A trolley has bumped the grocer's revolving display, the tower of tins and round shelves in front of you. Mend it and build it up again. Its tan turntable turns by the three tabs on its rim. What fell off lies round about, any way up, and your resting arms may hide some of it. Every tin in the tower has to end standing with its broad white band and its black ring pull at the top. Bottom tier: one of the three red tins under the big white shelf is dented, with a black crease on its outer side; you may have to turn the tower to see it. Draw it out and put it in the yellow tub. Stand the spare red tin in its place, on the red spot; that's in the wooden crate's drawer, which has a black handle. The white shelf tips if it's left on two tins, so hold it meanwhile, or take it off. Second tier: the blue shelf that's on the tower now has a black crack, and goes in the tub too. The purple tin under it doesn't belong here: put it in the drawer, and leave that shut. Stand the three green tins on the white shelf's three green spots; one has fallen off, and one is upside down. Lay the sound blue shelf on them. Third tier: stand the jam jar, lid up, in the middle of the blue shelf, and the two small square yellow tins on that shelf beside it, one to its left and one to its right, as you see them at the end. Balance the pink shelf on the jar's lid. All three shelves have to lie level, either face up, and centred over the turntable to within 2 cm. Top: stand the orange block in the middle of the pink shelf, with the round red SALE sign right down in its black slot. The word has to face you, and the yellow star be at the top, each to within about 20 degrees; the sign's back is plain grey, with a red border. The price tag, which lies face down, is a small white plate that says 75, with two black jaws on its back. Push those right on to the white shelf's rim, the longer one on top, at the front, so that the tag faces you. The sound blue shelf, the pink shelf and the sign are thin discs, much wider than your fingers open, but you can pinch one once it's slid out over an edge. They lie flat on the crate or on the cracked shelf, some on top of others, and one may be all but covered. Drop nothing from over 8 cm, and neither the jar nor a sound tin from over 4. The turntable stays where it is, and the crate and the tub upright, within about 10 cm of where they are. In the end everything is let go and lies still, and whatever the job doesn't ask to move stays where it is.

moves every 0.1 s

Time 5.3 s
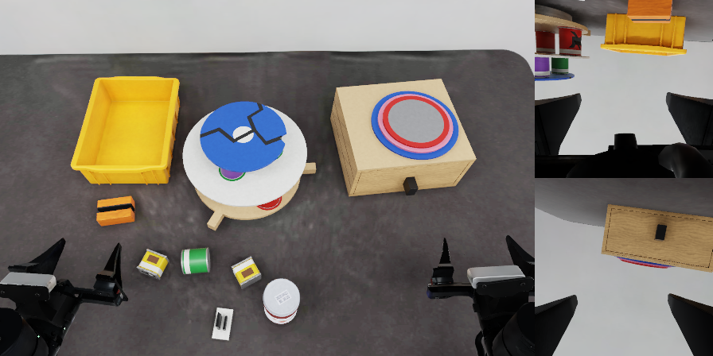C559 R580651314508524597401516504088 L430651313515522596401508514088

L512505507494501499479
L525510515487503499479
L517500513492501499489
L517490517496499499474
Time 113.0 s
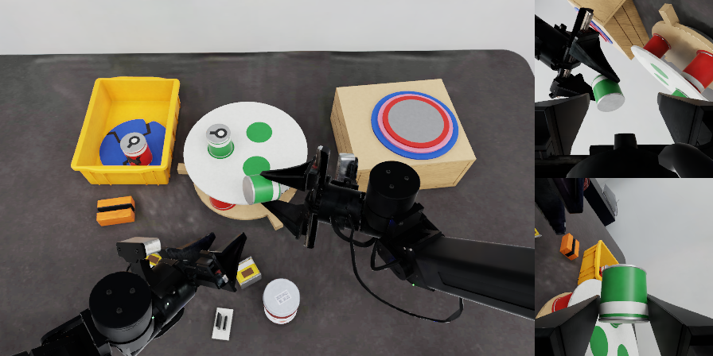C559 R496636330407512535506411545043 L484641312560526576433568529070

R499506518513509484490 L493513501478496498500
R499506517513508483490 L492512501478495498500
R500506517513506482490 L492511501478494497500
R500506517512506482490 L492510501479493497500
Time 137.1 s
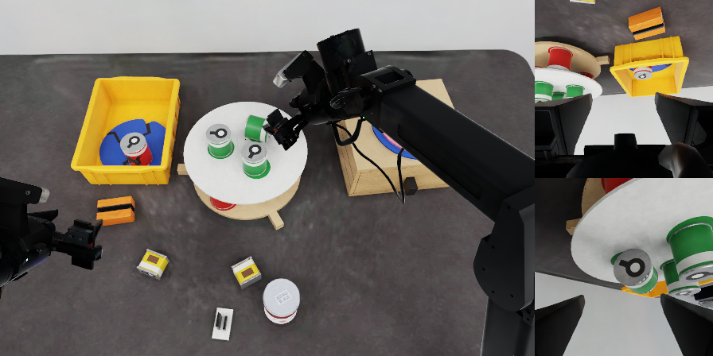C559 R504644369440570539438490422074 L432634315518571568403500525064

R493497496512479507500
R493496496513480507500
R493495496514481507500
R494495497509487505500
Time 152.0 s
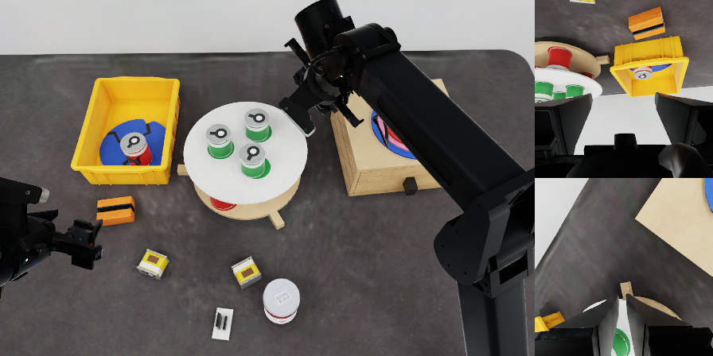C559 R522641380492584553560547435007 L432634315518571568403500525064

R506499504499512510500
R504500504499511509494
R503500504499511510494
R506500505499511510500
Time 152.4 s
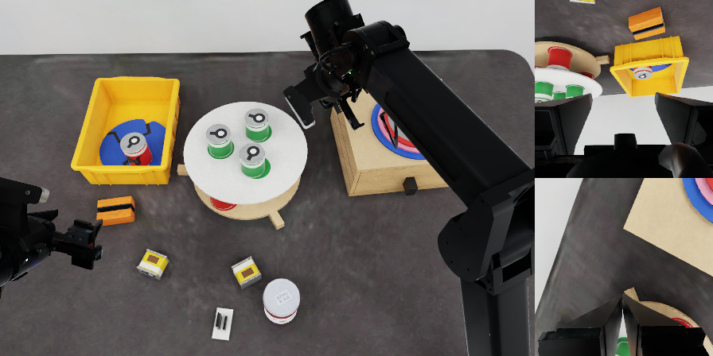C559 R525641381493584553547550427000 L432634315518571568403500525064

R503500504499507507500
R501501503499506506500
R501501502499507507500
R503499503499508508500
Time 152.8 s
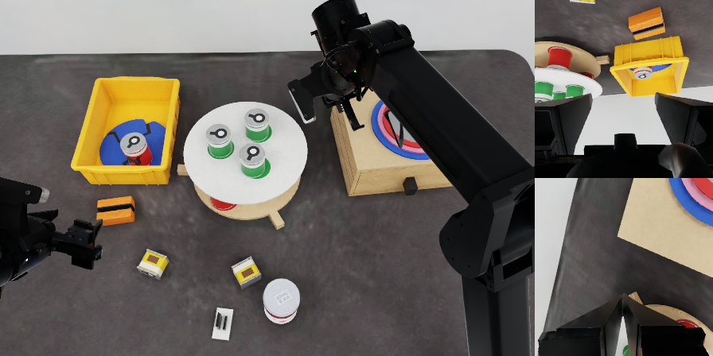C559 R527642383493585553535551422000 L432634315518571568403500525064

R504499504500509508500
R502499503500507506500
R499499502500503505500
R497498501500501503500
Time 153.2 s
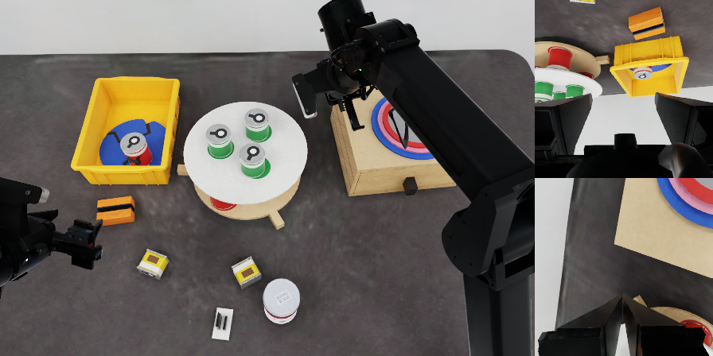C559 R529642383494585553528552419000 L432634315518571568403500525064

R497498501
R497498501
R497497501
R497498501
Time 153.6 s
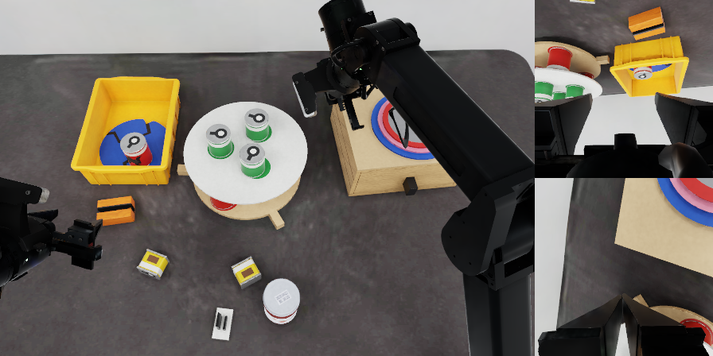C559 R529642384493585553527552419000 L432634315518571568403500525064

R498499500
hold
hold
R505501503500507505500
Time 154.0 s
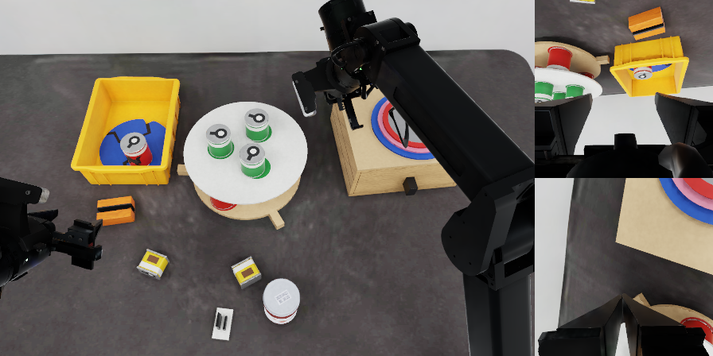C559 R528642384492585553525553419000 L432634315518571568403500525064

R511503506499513509500
R516503508498518511500
R517503508498519511500
R515505507498519511500
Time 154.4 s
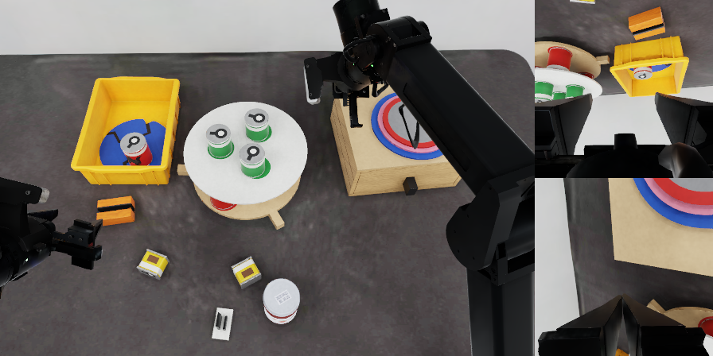C559 R533643386493584553504553416000 L432634315518571568403500525064

R514505507498518511500
R515504507498519511500
R516504508498519511500
R516503508498519511500
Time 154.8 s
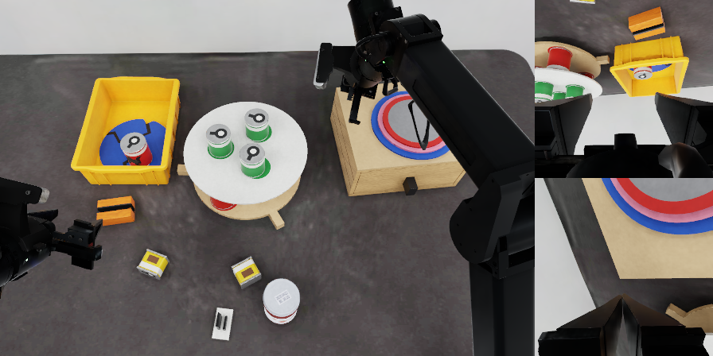C559 R539645389494585553477550417000 L432634315518571568403500525064

R516504507498519511500
R515505506498519511500
R515504506498519511500
R515503507498519511500
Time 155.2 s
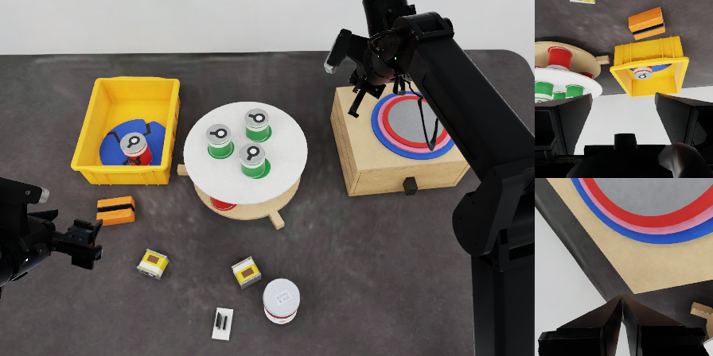C559 R545646392495585552448542426000 L432634315518571568403500525064

R516504507498519511500
R516505507498519511500
R516505507498519511500
R516504507498519511500
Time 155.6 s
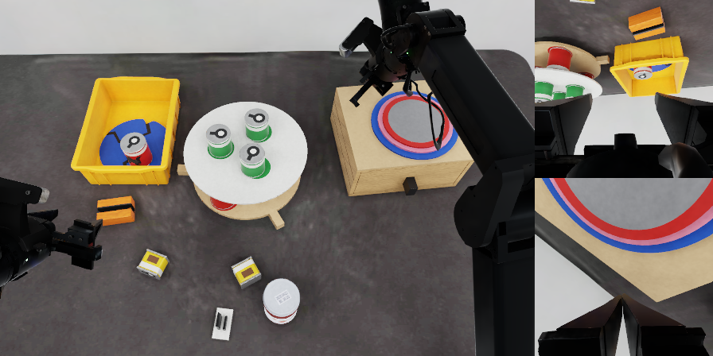C559 R550648395496586551429534438000 L432634315518571568403500525064

R516504506498518511500
R516504506498519511500
R516505507498519510500
R516505507498519510500
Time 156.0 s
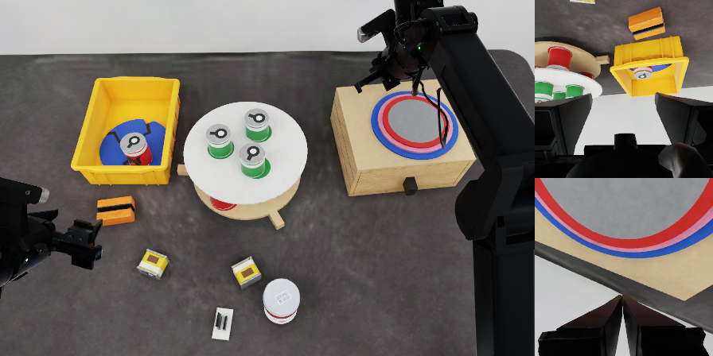C559 R556649398496586550411520459000 L432634315518571568403500525064

R516505506498519510500
R511503503499512506500
R510503503499511506500
R509503504499511506500
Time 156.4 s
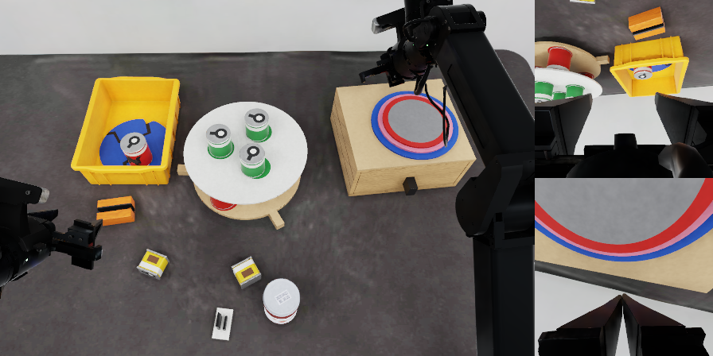C559 R560650400496587550404510475000 L432634315518571568403500525064

R511504504499512506500
R509503502499508503500
R507501502500507503500
R507501503500507503500
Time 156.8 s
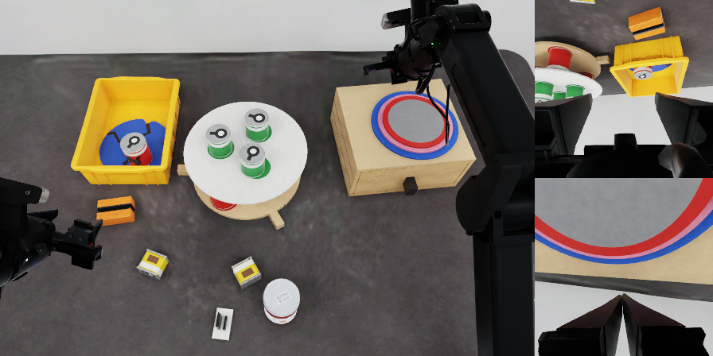C559 R563651401497587550401505486000 L432634315518571568403500525064

R509502504500508504500
R510503503499509504500
R508503502499507503500
R504502500499504501500
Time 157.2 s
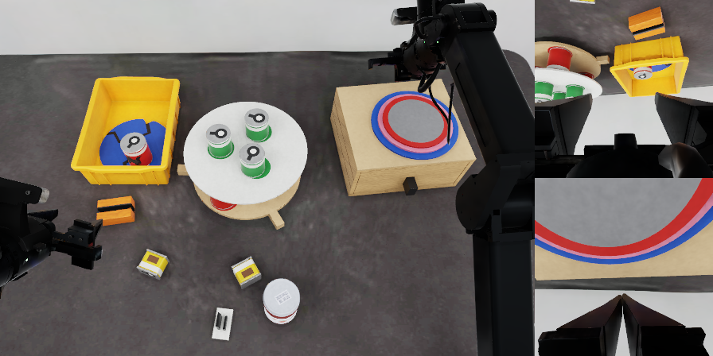C559 R565651402497587550400499495000 L432634315518571568403500525064

R502501500
R502501500
R502501500
R502501500
R502501500
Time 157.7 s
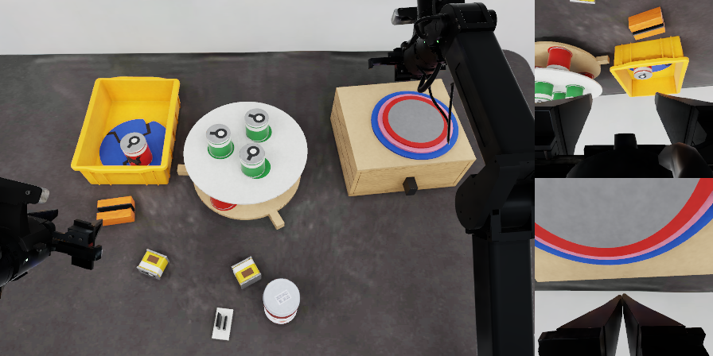C559 R565651402497587549400499496000 L432634315518571568403500525064

hold
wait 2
R501503500
R501507500
R501508500
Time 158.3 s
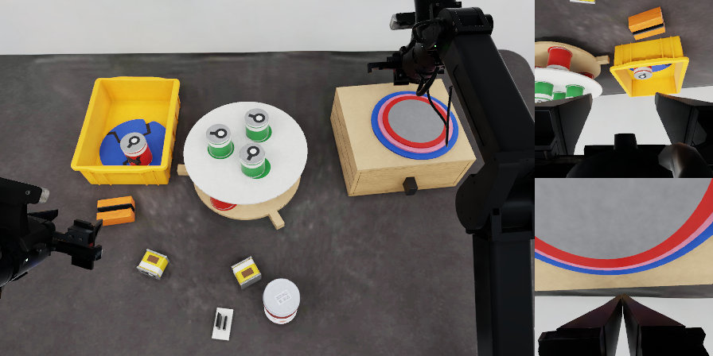C559 R565655401497588548400499496000 L432634315518571568403500525064

R501503501
R501501501
R501502501
R502501500
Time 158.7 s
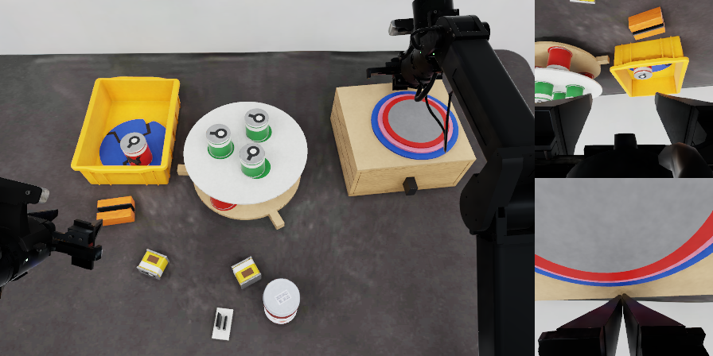C559 R565657401497587548400499496000 L432634315518571568403500525064

R501500499
R501502497
R502503495
R502503490
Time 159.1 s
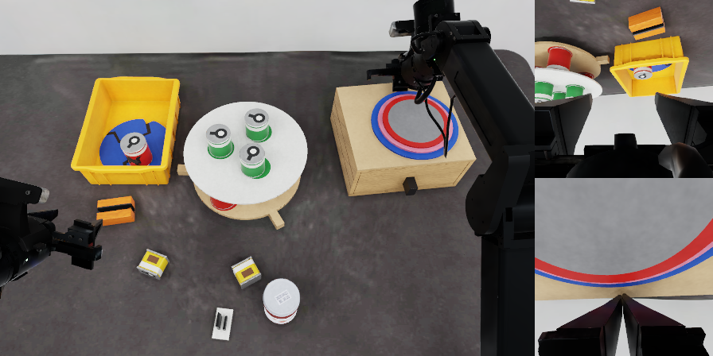C559 R566657401497586551400499496000 L432634315518571568403500525064

R503503485
R503503483
R503503484
R502503483
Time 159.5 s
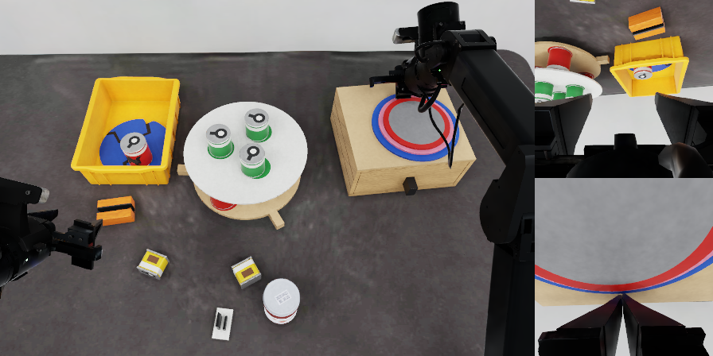C559 R566657396497586551400499496000 L432634315518571568403500525064

R502504482
R502505482
R502505483497500499500
R502505485497500499500
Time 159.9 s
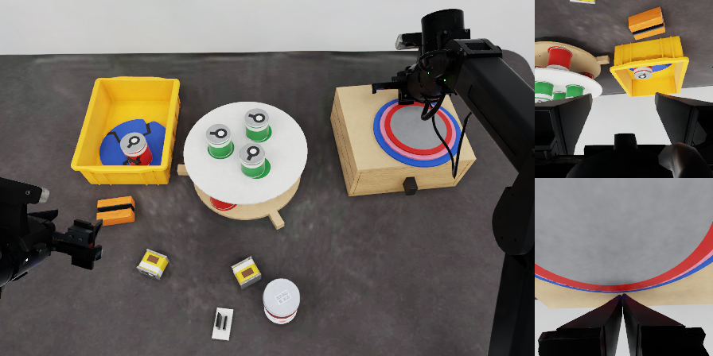C559 R567656392497585552400500496000 L432634315518571568403500525064

R502506488497500499500
R502506488497500499500
R501506487497500499500
R502506486496500499500
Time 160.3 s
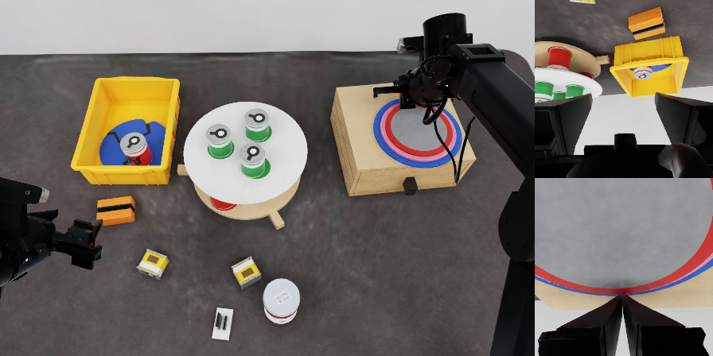C559 R567656390498585553400500495000 L432634315518571568403500525064

R502506487496500500500
R501506489497500500500
R501507491497500500500
R500507492496500500500
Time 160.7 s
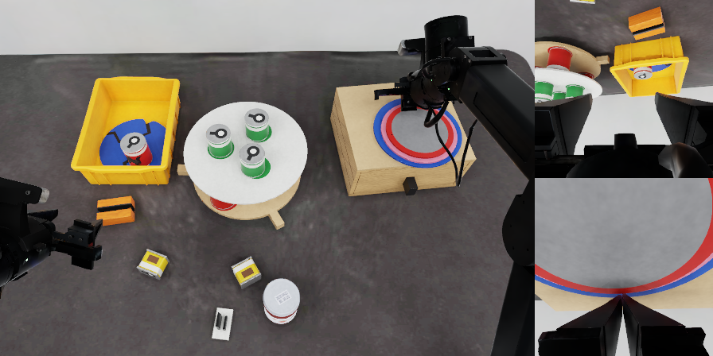C559 R567656389498585553400500495000 L432634315518571568403500525064

R500507492496500500500
R501507492496500500500
R501507492496500500500
R501506492496500500500
R500506493497500500500
R500506494
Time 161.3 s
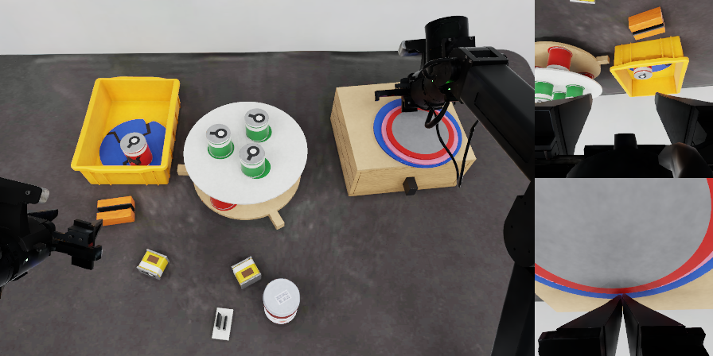C559 R567656388498585552400500496000 L432634315518571568403500525064

R500506496
R500505497
R500505497
R500505497
R500505497
R500504497
R500504497
R500504497
R500504497
R500504497
R500504497
R502496499497497500500
R504487501497494500500
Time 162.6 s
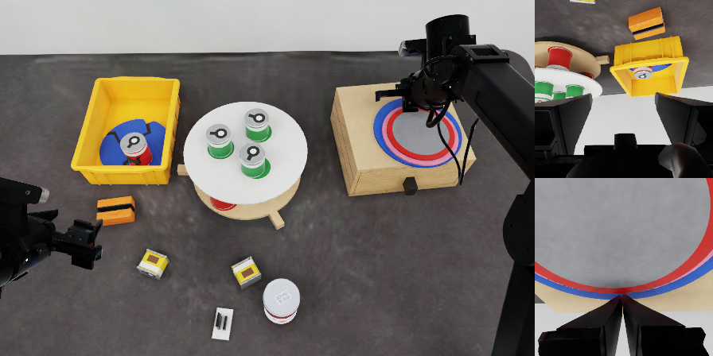C559 R568655387497587549400500493000 L432634315518571568403500525064

R511486503498488500500
R515485507501483500500
R517484511504480501500
R516484513507479501500
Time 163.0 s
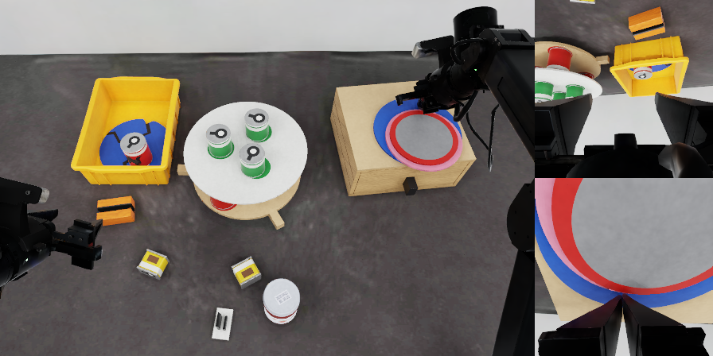C559 R574656385486591539403496474000 L432634315518571568403500525064

R514482515510478502500
R514480517511478502500
R515480518513478502500
R514480517515479503500
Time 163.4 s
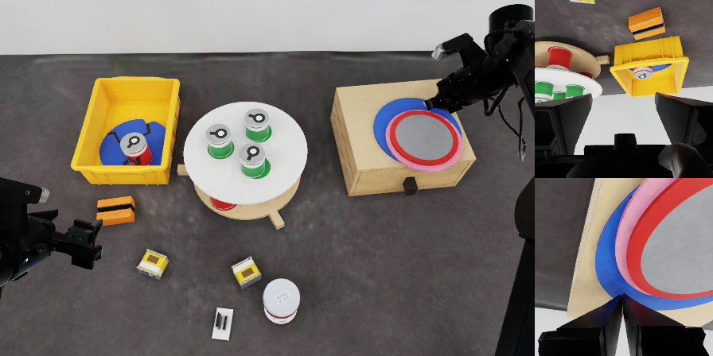C559 R580655386471589536413492451000 L432634315518571568403500525064

R507481516514486502500
R506480516514487501500
R506480517515487501500
R507481516515488502500
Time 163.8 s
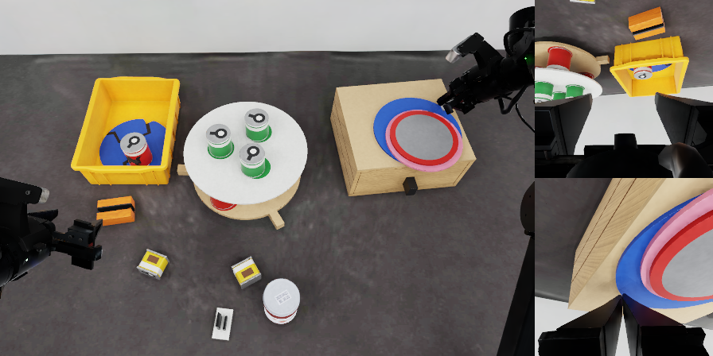C559 R583655386462585536422491438000 L432634315518571568403500525064

R508482516513492501500
R505482516513492500500
R504484515513491501500
R506485515514491501500
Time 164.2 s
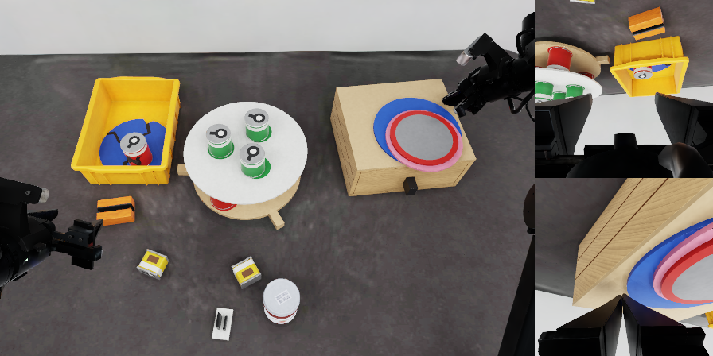C559 R585655387456582537428492431000 L432634315518571568403500525064

R508486515514492501500
R504484515513494500500
R501483515511497499500
R499482515510498499500
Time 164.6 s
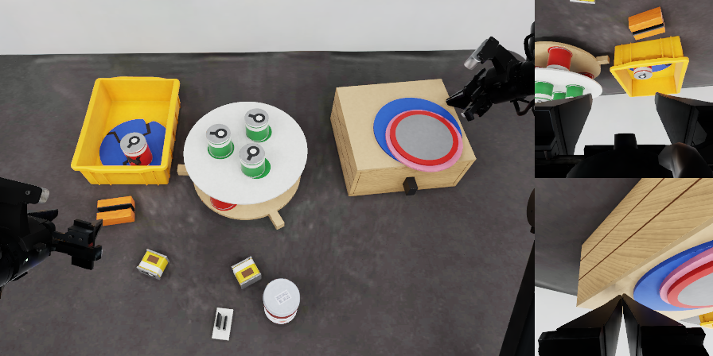C559 R587655387453580537431493428000 L432634315518571568403500525064

R499482515510498499500
R499483514510498499500
R499484514510499499500
R500486511508499499500
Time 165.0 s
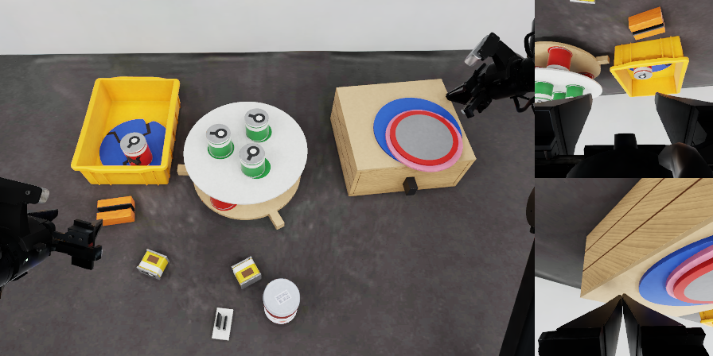C559 R587654389453578541432497427000 L432634315518571568403500525064

R500489507505500499500
R500494503
R500497502
hold
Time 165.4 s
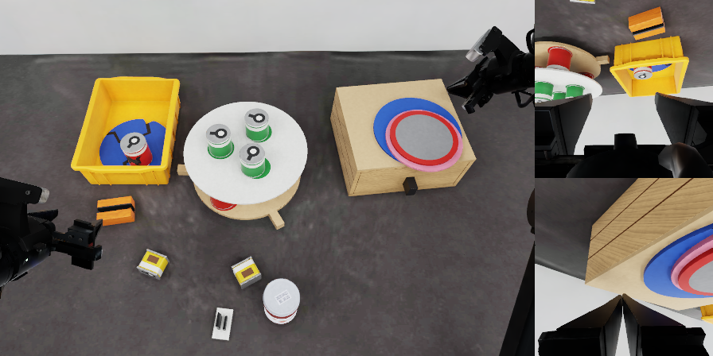C559 R587651391453577544432500427000 L432634315518571568403500525064

hold
hold
R500506499
R500509499
R500511500
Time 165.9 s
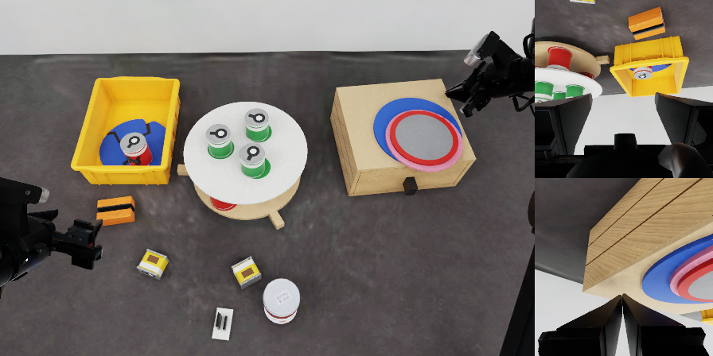C559 R587653390453577543432499427000 L432634315518571568403500525064

R500510501
R500506500
R499503499
R498502499
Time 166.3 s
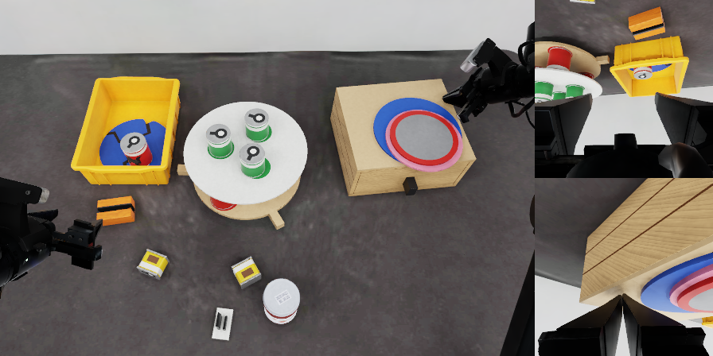C559 R586657389453577543432499427000 L432634315518571568403500525064

R497503498
R495503496
R493503493
R491503491
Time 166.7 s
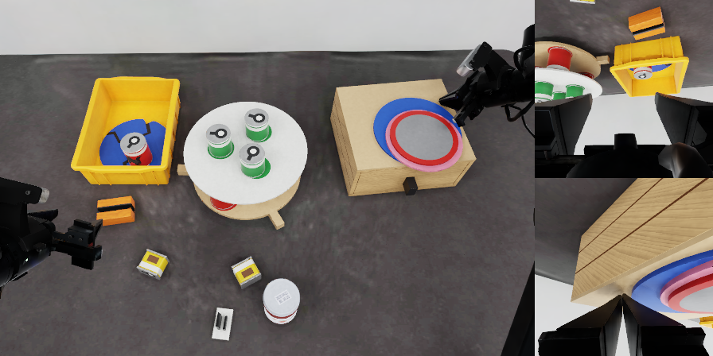C559 R585657388453576544432500427000 L432634315518571568403500525064

R492502491
R492503491
R491504490
R490504489
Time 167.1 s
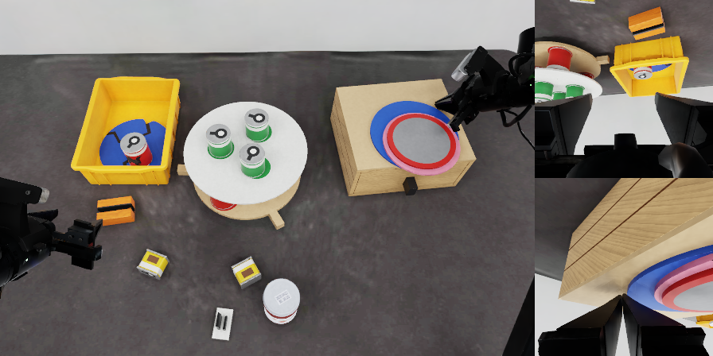C559 R582656386453576545432502427000 L432634315518571568403500525064

R490504489
R491505489
R492505490
R493505491497500500500
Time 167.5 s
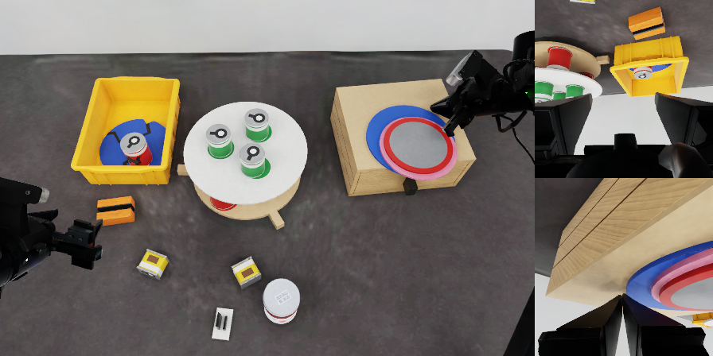C559 R579656383453575546432503427000 L432634315518571568403500525064

R494505491497500500500
R494506491497500500500
R494506491497500500500
R496506493497501499500
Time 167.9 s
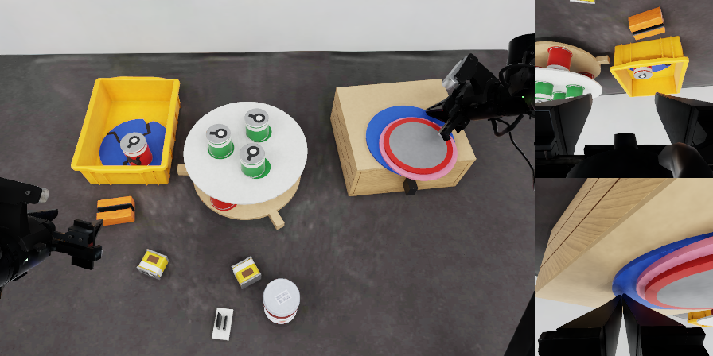C559 R576656380452575545432501426000 L432634315518571568403500525064

R498506495497501499500
R500506497
R501506497
R501506497
R501506497
R501506497
R500505497
R500504498
R501504498
R501504498
R501504498
R501504499
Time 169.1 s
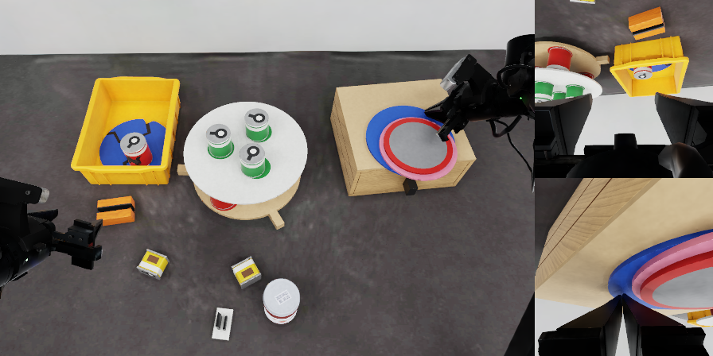C559 R576656380453576545432501427000 L432634315518571568403500525064

R501503499
R501503498
R501503499
R501503499
R501503499
R501503499
R502499499
R503494500
R502491500
R501488500
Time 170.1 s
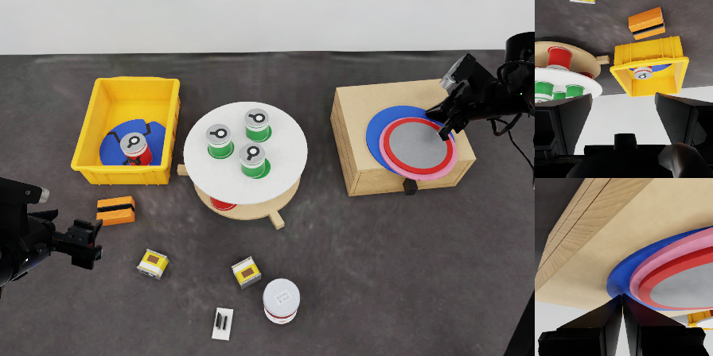C559 R576656379454578542432499427000 L432634315518571568403500525064

R508489498
R514489496504499502500
R514489497504499501500
R507491500504499501500
